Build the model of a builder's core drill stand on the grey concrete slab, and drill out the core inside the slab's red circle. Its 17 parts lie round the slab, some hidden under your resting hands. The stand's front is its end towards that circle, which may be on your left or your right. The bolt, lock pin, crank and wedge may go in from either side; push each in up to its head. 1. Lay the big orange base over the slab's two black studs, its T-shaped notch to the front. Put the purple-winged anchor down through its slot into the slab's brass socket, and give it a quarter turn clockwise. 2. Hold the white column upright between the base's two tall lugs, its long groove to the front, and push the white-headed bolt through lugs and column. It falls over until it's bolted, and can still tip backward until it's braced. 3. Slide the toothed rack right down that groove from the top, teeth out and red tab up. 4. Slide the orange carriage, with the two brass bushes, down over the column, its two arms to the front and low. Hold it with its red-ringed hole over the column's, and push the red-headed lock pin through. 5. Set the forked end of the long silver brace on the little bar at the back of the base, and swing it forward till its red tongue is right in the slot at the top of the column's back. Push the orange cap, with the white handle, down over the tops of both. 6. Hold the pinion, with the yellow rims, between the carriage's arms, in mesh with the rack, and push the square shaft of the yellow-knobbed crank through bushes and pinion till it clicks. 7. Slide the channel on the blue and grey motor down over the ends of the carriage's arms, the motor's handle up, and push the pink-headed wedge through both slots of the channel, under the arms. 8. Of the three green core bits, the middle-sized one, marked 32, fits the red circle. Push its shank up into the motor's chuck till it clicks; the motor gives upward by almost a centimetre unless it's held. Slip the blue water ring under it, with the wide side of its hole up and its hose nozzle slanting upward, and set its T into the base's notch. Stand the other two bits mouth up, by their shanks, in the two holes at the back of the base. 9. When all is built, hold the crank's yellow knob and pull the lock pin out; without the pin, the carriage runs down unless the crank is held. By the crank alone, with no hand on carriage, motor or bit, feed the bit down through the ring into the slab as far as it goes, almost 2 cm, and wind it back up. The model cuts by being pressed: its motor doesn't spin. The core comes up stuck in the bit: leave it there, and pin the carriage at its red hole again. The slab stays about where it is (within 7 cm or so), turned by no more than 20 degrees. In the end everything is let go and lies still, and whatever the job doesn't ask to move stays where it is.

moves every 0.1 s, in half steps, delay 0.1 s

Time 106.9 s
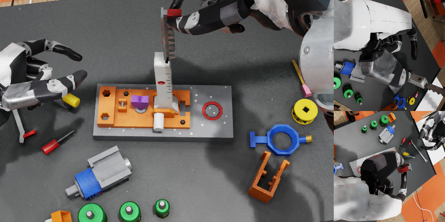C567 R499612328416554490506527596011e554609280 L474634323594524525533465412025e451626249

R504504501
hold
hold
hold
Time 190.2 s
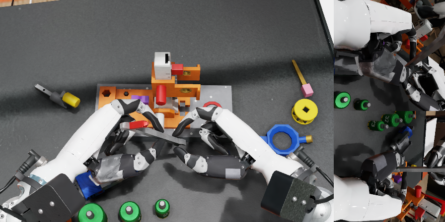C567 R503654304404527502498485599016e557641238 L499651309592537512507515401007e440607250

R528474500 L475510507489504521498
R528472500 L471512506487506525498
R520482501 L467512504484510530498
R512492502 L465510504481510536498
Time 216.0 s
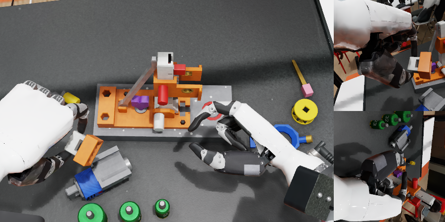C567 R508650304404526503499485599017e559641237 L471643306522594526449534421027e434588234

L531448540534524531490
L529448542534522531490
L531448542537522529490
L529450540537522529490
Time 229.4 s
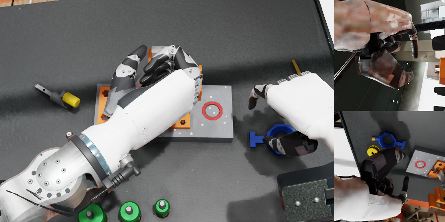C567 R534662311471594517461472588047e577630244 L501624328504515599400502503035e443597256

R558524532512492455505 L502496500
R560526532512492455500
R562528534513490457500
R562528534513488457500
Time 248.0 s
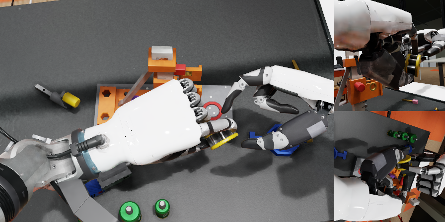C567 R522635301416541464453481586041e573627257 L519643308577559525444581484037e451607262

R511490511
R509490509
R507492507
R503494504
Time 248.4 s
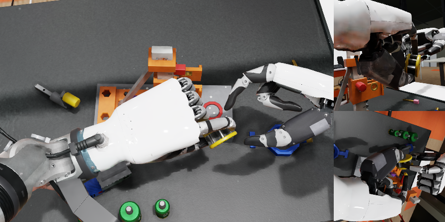C567 R523634302416542466455481587041e573627257 L519643308577559525444581483037e451607262

hold
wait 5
R494504497
R488506497
R483508494
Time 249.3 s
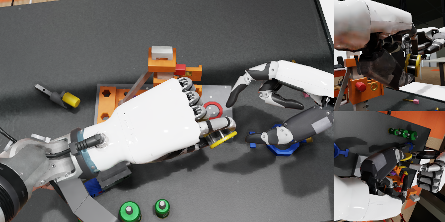C567 R523634303415541467456479587041e573627257 L519643308577559525444581483037e451607263

R481514490
R480518485498496498500
R480516485
R485514490
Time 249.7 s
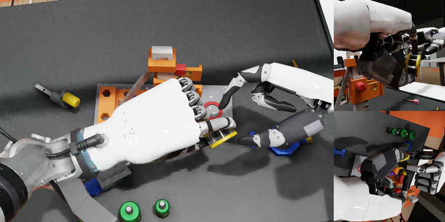C567 R520635302415541466456479587041e572628256 L519643308577559525444581483037e451607263

R487514490
R485514488
R485512488
R485512488
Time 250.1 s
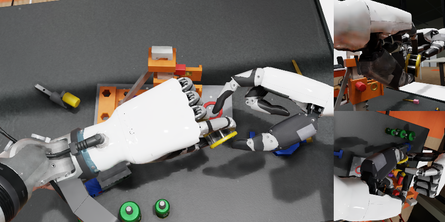C567 R519635301415541466455479587041e572629255 L519643308577559525444581483037e451607263

R483514488
R485514488
R489512491
R495508493
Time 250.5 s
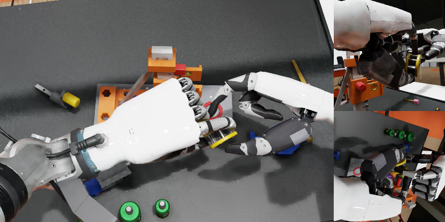C567 R517636300415541466455479587041e572630254 L519643308577559525444581483037e451607263

R495508493498498498495
R497508494498498498495
R497508496
R498504498
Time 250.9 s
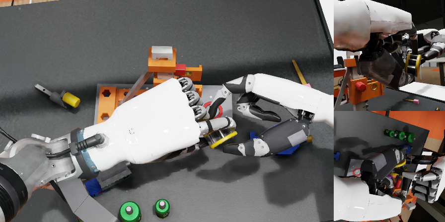C567 R517637299416541466455480587036e572630254 L519643308577559525444581483037e451607263

hold
hold
R500500500500500500467
R500500500500500500467
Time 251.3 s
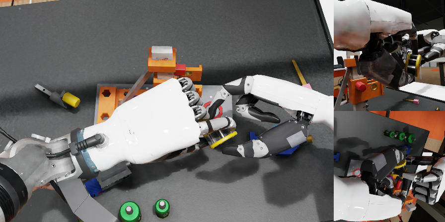C567 R517637299416542465454480587021e572630254 L519643308577559525444581483037e451607263

R500500500500500500484
R500500500500500500484
R500500500500500502484
hold
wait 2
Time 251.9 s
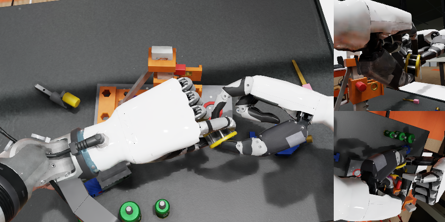C567 R516637299416541465454480587021e571630254 L519643308577559525443581483037e451607263

hold
L500498500500500500521
L502500500500500500521
L502500500500500500518
L500502502500500500506
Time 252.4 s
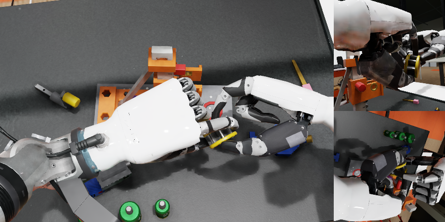C567 R517637299416541465454480587021e571630254 L520643308577559525443581484046e451607263

hold
hold
hold
hold
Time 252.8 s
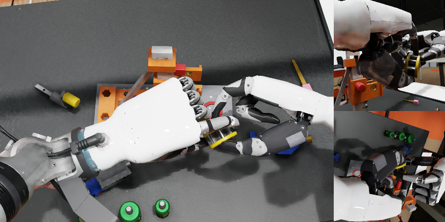C567 R517637299416541465454480587021e571630254 L519643308577559525444581484046e451607263

hold
R511510507500506498490 L494496497
R520522515500512498490 L489490495
R532532518501520494490 L483480494
R540536521503524492490 L481474492
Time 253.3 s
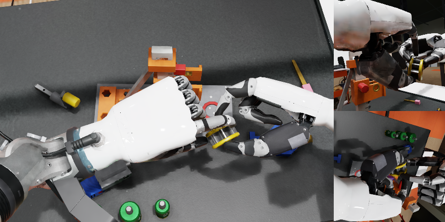C567 R519640300414541469459481589021e572631252 L517641308577559526443581483046e450605262

R540536533503530488490 L481470492
R540532547506534487490 L481468492
R532526569501540492490 L472476500507494509500
R522520579498542500490 L460484511516490520500
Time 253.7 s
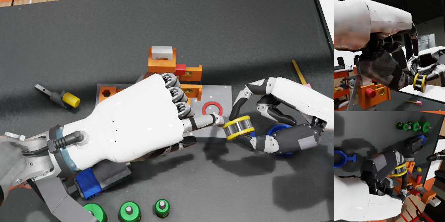C567 R524646309412545488478482596021e572632251 L511637307574562528440578484046e446601259

R514512564496532501490 L470490512516490518500
R507508559491528509490 L470502516520488519496
R498502564486528516490 L461508523524482521500
R489500567481526526490 L445514533527474526500
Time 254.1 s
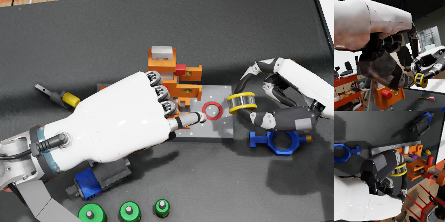C567 R523647319408539500494486599021e569632253 L505637310564567538433573486046e442598255

R486502559478522529490 L445518533525472525500
R481504538478514531490 L445520535521468525492
R477506519480510530490 L445522537521466525493
R487502508488504519490 L443524539517466526492
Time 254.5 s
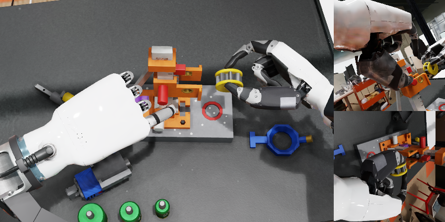C567 R520647327403522506506499600021e564633257 L495642315544570556425563481041e439597251

R494498503495502507490 L442524541515464526495
R499496504 L438528543511462528493
R498494502 L438532541507462527500
R498494502 L438534541503462527500
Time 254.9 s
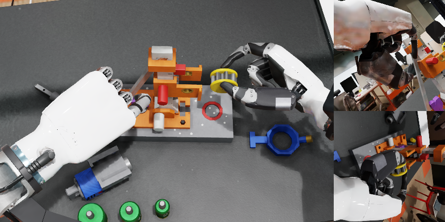C567 R520647327402519507507502600021e563633258 L484647322520571567421552468031e438598249

R496494501 L439538539498464528500
R498496502 L439544537494464528500
L437544536494464530500e510526513
L435546538492462529500e516528518
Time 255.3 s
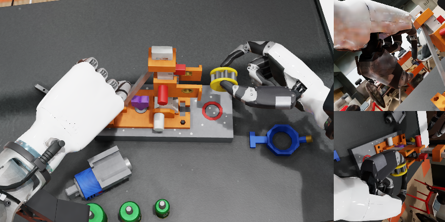C567 R520646327402519507507501600021e563633258 L474655328494575566422538450031e440601251

L436536542492462529500
L442528547494464528500
L442532541491466527500
L456522529495476520500
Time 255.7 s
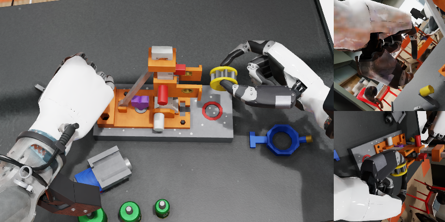C567 R519646327402519507507501600021e563633258 L465663334470577557429522433031e444605256

L459524521494476519500
L464524516494478517500
L466526516494478517500
L466516514496482514500
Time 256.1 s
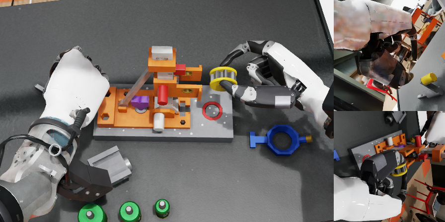C567 R519646327402519506507501600021e563633258 L461668336457576548436512424031e449608260

L472514513498484512500
L477514507497486510500
L483512508499488510500
L481514504497488510500
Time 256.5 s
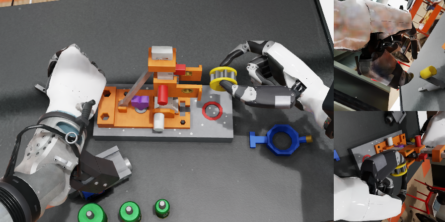C567 R519646327402519506507501600021e563633258 L458671338450575543442507419031e453611262

L481514504499488510500
L481514504499488510500
L481510504499490508500
L484504502499494506500
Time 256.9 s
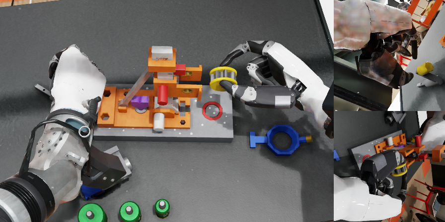C567 R519646327402519506507501600021e563633258 L457673338445574538447505415031e456612263

L486502500
L492502499
L492500499
L492500499
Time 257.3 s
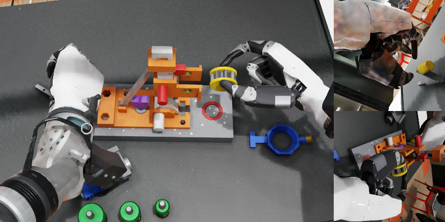C567 R519646327402519506507501600021e563633258 L456673338444574537448504414031e456613264

L494500499
hold
hold
hold
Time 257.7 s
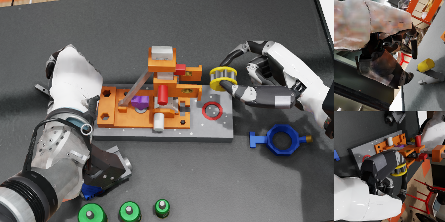C567 R519646327402519506507501600021e563633258 L456674338443573537448503415031e456613264

hold
L498506500
L496512499
L498516502
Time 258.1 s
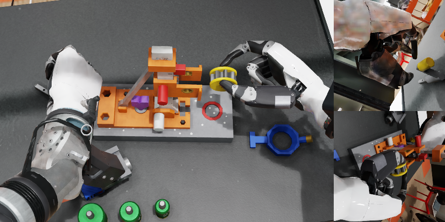C567 R519646327402519506507501600021e563633258 L455674338443573537448503414031e457614264

L502516502500502502500
L504518501
L502518500
L502518500
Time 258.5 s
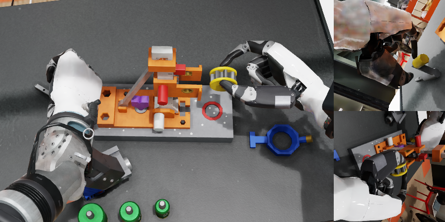C567 R519646327402519506507501600021e563633258 L455678338442572538448503415031e459616264

L502518500
L502518500
L500518500
L500518500
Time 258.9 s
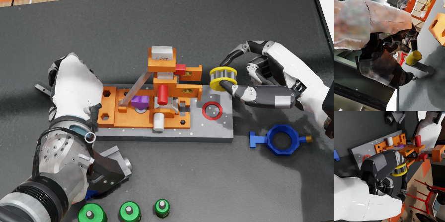C567 R519646327402519506507501600021e563633258 L455680338442572538448502415031e461618263

L500518500
L502512500
L502506500
L502502500500500498495
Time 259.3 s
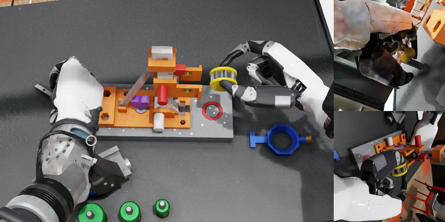C567 R519646327402519506507501600021e563633258 L454682338442572538448502415031e463620263

L504502499500500498495
L506502499
L504502499
hold
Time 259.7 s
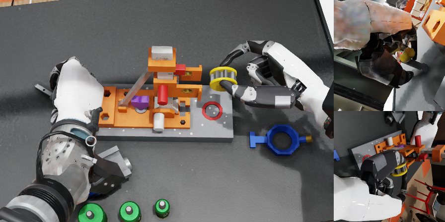C567 R519646327402519506507501600021e563633258 L455682338442572538447503415026e463620263

hold
L500500500500500500478
L500500500500500500478
L500500500500500500495
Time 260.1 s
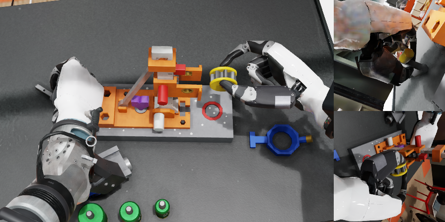C567 R519646327402519506507501600021e563633258 L455682338442573538448503415010e462619263

L500500500500500500495
L500500500500500500495
L500482500
L500464500
L504452501
L510448503
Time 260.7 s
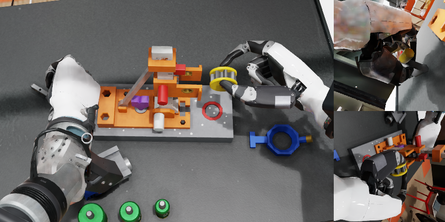C567 R519646327402519506507501600021e563633258 L454678338442573537449503414010e459617263

L510466503
L508482503
L505492505
L501490504
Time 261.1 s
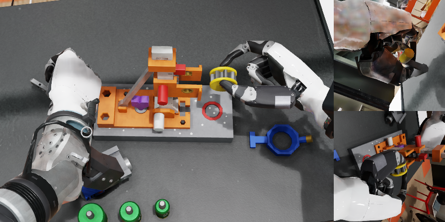C567 R519646327402519506507501600021e563633258 L455675337443573537448502415010e456613264

L501490506
L501490506
L501492506
L499496504
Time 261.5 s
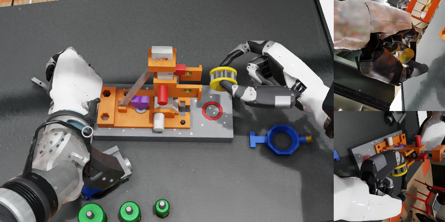C567 R519646327402519506507501600021e563633258 L455674338443573537447502415010e456613264

L498498502
hold
hold
hold
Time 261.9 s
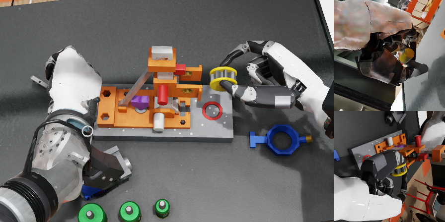C567 R519646327402519506507501600021e563633258 L455674338442573538448503415010e455612263

R516502498498504500490 L505486495506508487495
R535504496496506498490 L509470489511514475495
R514502498500502500490 L525466479515516464495
R483496504504498502490 L554470473518516456495
R473496503 L565476462520514454495
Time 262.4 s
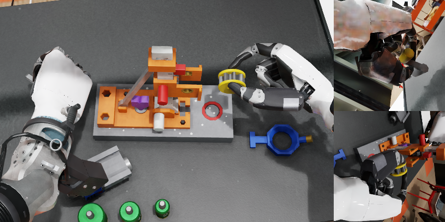C567 R521646327402520507507501600021e564633257 L455670335456577547443516420010e448610258

R486500500 L570472458522514454495
R496504499 L574470455525514459495
L578470455525516463495
L558474471519512474495
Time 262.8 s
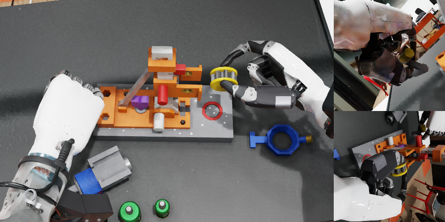C567 R520646327402520506507500600021e563633258 L466668326478579558443538427010e443612251

L558472471521516478495
L561474463523518479495
L555480465519516480495
L559476465520520482495
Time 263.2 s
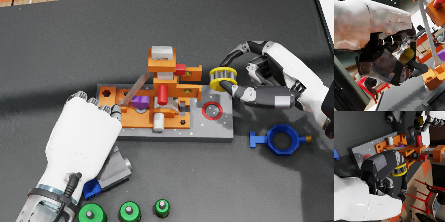C567 R519646327402520506507500600021e562633258 L475665320492574567441551437010e441615247

L564476460520526482495
L553482464516522486495
L555484463514526488495
L560488457514530488495
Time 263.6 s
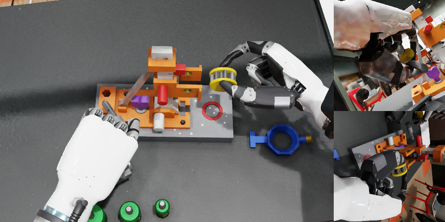C567 R519647327402520506507500600021e562633258 L483661316505566575439561450010e441617244

L569486450516538488495
L569486452515542490495
L562484457513544494495
L560486459511544495495
